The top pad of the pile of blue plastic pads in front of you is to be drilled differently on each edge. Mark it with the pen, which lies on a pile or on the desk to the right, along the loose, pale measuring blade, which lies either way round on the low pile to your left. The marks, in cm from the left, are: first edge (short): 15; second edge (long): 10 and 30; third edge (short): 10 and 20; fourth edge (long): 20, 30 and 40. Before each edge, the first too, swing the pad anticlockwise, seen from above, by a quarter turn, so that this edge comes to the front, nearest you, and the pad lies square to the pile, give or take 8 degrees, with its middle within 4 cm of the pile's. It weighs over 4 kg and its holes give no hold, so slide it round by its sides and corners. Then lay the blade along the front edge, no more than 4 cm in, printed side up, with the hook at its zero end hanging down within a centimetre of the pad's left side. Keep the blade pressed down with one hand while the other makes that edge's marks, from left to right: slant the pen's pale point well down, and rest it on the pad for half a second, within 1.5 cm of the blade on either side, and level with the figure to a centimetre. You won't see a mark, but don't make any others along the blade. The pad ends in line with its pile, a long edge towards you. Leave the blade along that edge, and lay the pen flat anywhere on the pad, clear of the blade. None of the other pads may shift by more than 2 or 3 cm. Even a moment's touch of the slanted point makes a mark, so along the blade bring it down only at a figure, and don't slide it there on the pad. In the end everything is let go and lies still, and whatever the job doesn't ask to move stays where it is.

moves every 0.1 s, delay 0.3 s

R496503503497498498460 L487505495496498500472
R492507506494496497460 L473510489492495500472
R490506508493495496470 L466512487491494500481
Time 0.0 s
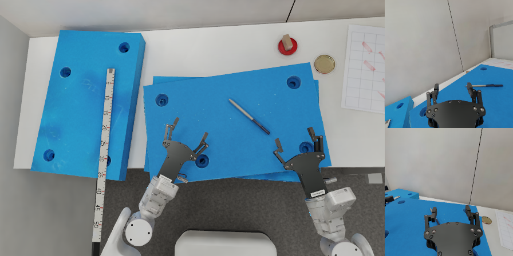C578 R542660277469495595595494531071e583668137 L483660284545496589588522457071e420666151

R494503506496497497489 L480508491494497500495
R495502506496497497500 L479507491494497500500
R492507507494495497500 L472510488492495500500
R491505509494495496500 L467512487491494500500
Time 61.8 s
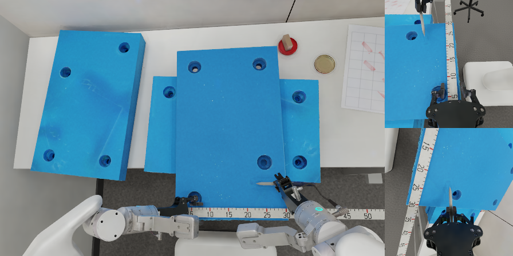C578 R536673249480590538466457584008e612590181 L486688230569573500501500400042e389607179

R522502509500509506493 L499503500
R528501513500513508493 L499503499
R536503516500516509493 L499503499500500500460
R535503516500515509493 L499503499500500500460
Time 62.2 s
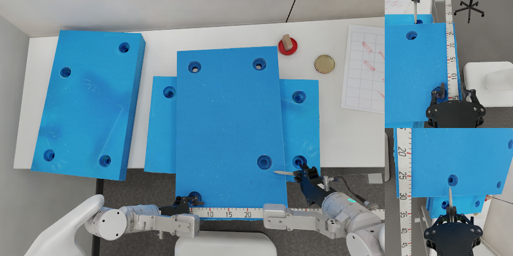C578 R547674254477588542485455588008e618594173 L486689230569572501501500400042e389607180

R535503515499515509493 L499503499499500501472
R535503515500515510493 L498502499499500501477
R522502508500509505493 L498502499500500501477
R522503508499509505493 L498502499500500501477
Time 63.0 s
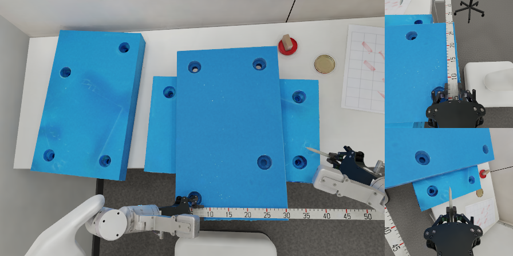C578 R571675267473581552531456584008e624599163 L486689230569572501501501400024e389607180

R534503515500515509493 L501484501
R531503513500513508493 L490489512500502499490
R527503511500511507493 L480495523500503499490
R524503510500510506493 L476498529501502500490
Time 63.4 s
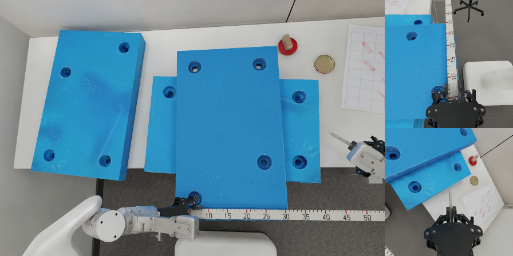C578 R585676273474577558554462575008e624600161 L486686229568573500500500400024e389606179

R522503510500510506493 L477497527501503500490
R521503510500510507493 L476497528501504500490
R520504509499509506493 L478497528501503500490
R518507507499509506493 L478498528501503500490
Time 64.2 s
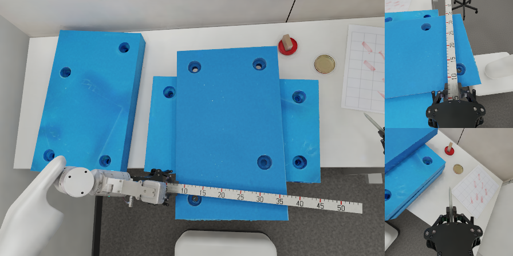C578 R602678281477573565579474556008e624603163 L468684247568573493490500401024e394606186

R507525502499508505493 L480500525500503499490
R504530500499508505493 L490506515
R501535499499508506493 L498511506
R499534497498507505493 L500510502e506500504
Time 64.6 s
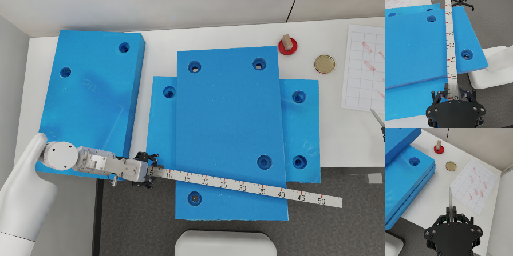C578 R607686284481570569589482543008e623607165 L457684259568572488483499401024e402610192

R499534498499508505493 L501507501e504497504
R499536499500509506493e493522505 L499505501
R499535496499507505493e493521504 L500502502
R498536495499507506493
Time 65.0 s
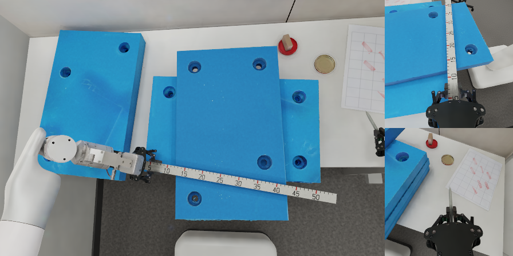C578 R607696284483569571594488533008e621611167 L456688260568572488483499401024e407612195

R499537498499509506493
R498534497499508505493
R497526497499503503493 L501500500500500500519
R499521498 L501500500500500500519e500493502
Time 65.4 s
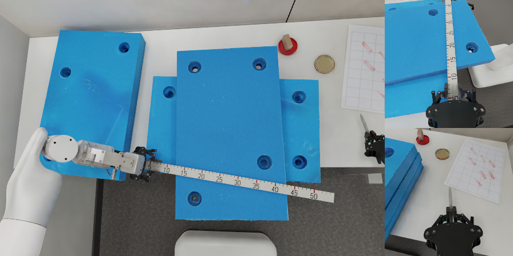C578 R608709285487567573598496521008e618619169 L456689260568572488483499401024e407612196

R499513500 L501492500500500500516e498488501
R498507499 L499486501501500501505
R499503499 L500484502
R500503499 L499488501
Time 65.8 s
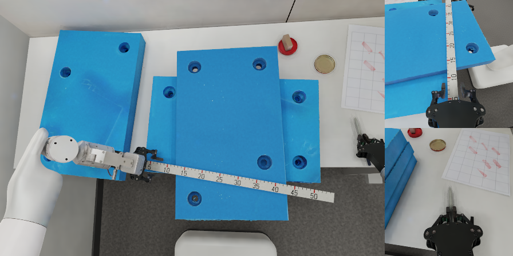C578 R607720284488567573599500517008e614625172 L457689260568572488483499401041e407611196

R500502499 L499490501
L499494500
L500497497500500502520
L501499495500500503520e496486498
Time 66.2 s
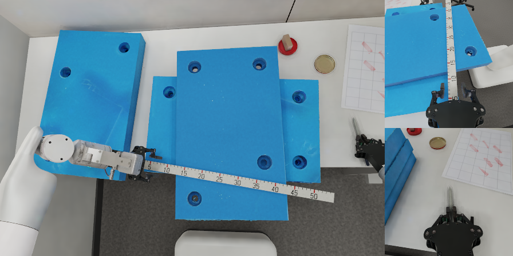C578 R607720284488567573599500517008e614625172 L457684260568572489484500401042e406607196

L501498494501500503513e495484498
L499499494501500503500
L499499496
L500499499
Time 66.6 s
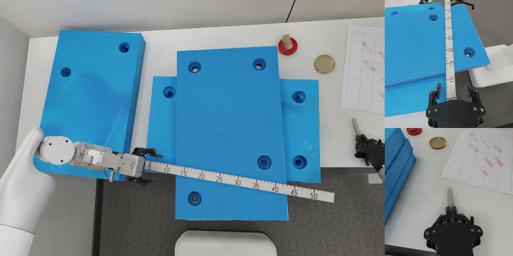C578 R607720284488567573599500517008e614626172 L457684258566574489484500401061e404604195

hold
hold
hold
R500500500500500500522 L501499495500500503500
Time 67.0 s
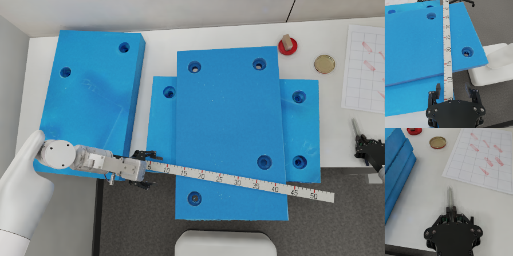C578 R607720284488567573599500517008e614626172 L457684257565575489484500401062e403602194

R500500500500500500522 L502500489501499505500
R500489500500500500517 L503499486501499505500
R499477500 L502499485500500505500
R502465502502497496540 L503499488501500505500
R502460503503493492540 L502499490501500504500
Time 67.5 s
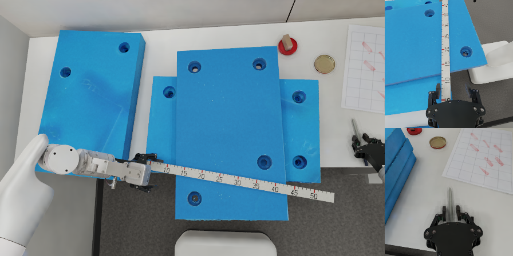C578 R607720283487568573599501517028e615624172 L458684254561579491486500401062e400598192

R502464503503493492530 L502499491500500503500
R502464503503492492511 L502499491500499504500
R502462502503491491500 L502499490501499504500
R502463503503493492500 L502499491501500503500
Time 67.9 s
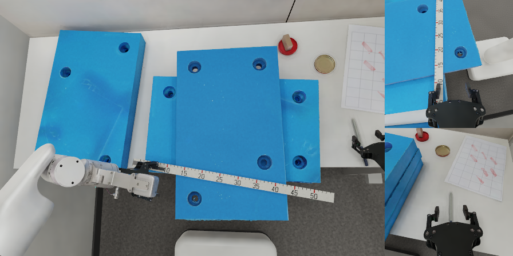C578 R607708283487567573597493523064e619618168 L458684250556582491486499401062e398595189

R498464503503492491500 L502500490500500504500
R494463503504490490500 L502500489500500504500
R495471504503493493500 L502499492501500503500
R487477505503493492492 L502500491501499504500
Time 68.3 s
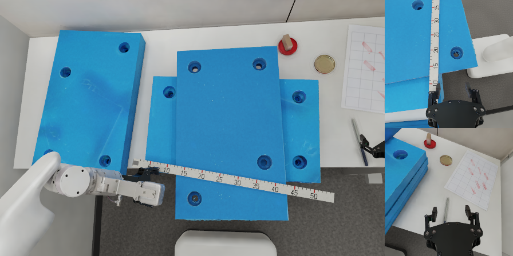C578 R607695284487567573592480535070e622612165 L459684246551586493487499401062e396592187

R476477506503489489492 L502500488501499505500
R481483505503493493494 L502499491
R478490507503494494500 L502499493500500502500e496503496
R470495507502492492500 L501500492500500504500e495503496
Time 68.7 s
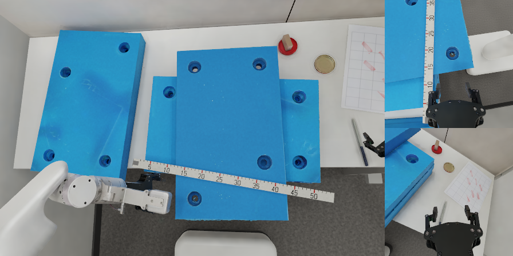C578 R603685285487566574583466545066e623608163 L460685242546589494488500401062e394590185

R468493508502491493500 L504500490
R468494508502492492500 L504500490500500502500
R466495509503491491500 L502500491501499504500
R464495509503491493500 L502499491501500504500
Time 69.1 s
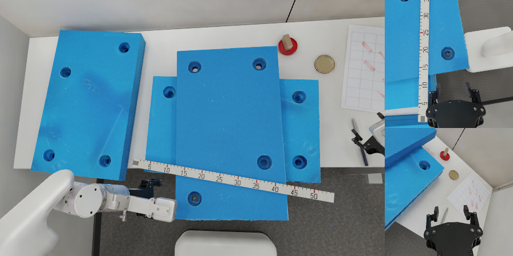C578 R591681287485565574572455553062e622607167 L460685238541591494488499401062e393590183

R467495508502492492500 L502499491500500503500
R464495508503491491500 L502500491500499504500
R465494508503491492500 L502500491501499504500
R466495508502491492500 L502500491501500503500
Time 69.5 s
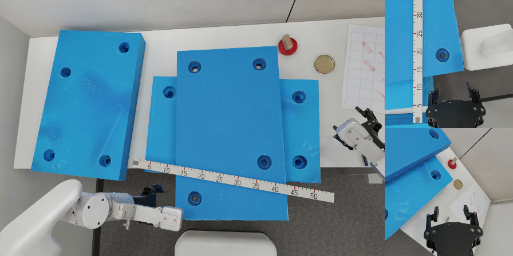C578 R581680290485565574561447559062e619607172 L461685235537593495489499401062e392589182

R466495509502491492500 L502500491500500503500
R468495508503492493500 L502500491500500503500
R481496505502496496500 L502500495
R485497504501497496500 L501500496500500502500
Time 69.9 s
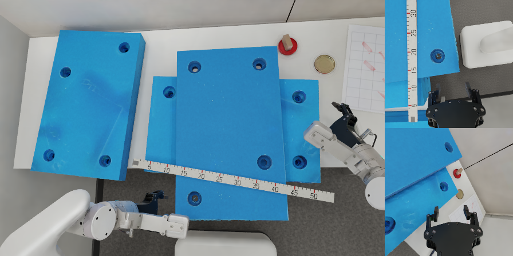C578 R565679293483565574544438565062e614606179 L461685230531595496490499400062e392587182

R485497505502496495500 L500500496
R484496505502496496500e493503507 L502499495501500502500e498504499
R488497504501497497500 L501500497e498504499
R490499503500498498500 L503500496
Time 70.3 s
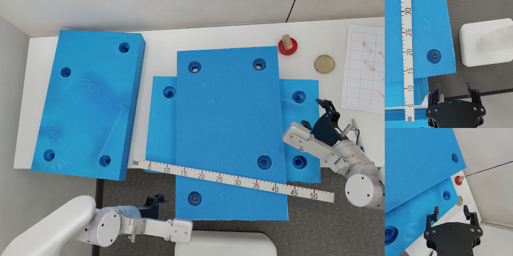C578 R559678295483565574537434566062e611606183 L462685229529596497491499400062e392587182

R492499503501498498500 L501500497500500501500
R492497503501498498500 L501500497
R493497503501498498500 L501500498
R493497503501498498500 L501500498
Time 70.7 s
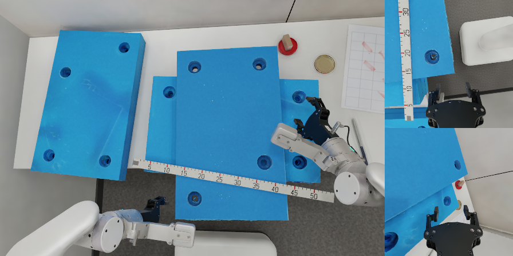C578 R553678296482565574530432566062e609606185 L462685227526596498491500400062e391587181

R495498502
R497498502
R500498502
R500498502
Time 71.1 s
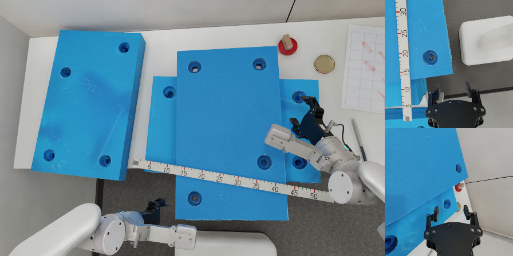C578 R551678297482564574528431567062e607606186 L462685226526596498490500400062e391587181

R500498501
R500498501
R501498501
R500498501
R500498501
R500498501
R500498501
R500498501
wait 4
R499510500 L502510500
R499522499 L503521499
R498530498 L503527497
R499531498 L502526498
R496519498 L503516499
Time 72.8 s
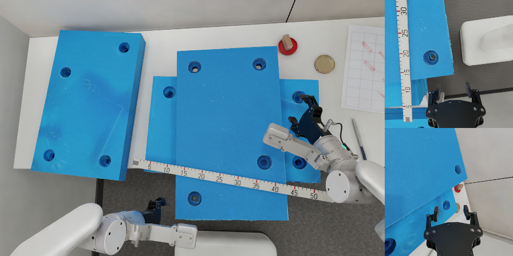C578 R550679298482564575527430566062e607607187 L463687227526596499491501400062e392588182

R493509497 L504506498
R492502498500499500500 L505501499
R491502498 L506500499
R491502497499498501500 L507500497
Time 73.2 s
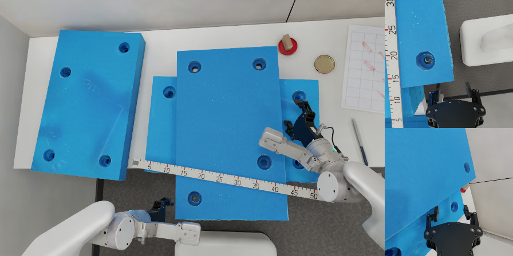C578 R549687297482564575527430566062e604611189 L464695226526597498491500400062e394592185

R490502496 L506500496499502500500
R487502496499497502500 L506500496
R485501495499497502500 L507499496499502498500
R484501497500495501500 L511499493
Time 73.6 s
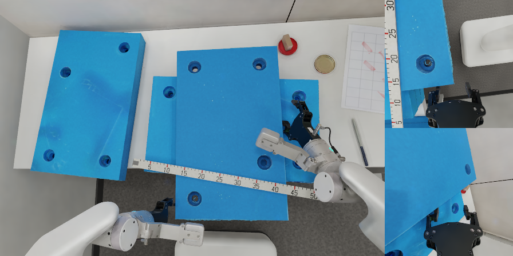C578 R548687297482564575527430566062e604611189 L465695226526597498491500400062e394592185

R484501498500493501500 L514499490499500498500
R484501500500492500500 L519498486499499498500
R484501501501491499500 L523498484500499497500
R483500503501490499500 L526497483500499496500e500510501
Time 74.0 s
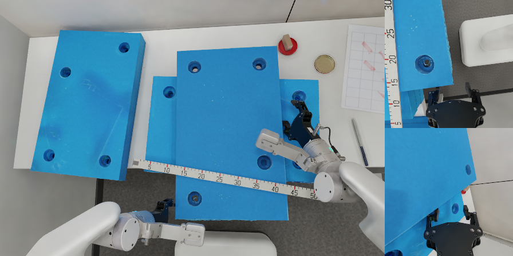C578 R548688297481564575525430567061e604611189 L466695225525597498492500400062e394592186

R483500503501489498500 L527497483499499496500
R482500504502488497500 L529497484499499496500
R482500503502489496500 L529497485500499497500
R482500503502490496500 L530496485500499496500
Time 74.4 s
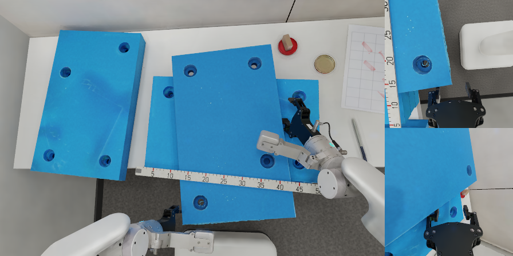C578 R547688299476563574515428567061e603610190 L471696220526597499497500400062e394594186

R482500502502489496500 L530496486500500496500
R482501502502489495500 L531496488500500496500
R482501502503490495500 L531496489500500496500
R482501502503490495500 L531496491500500496500
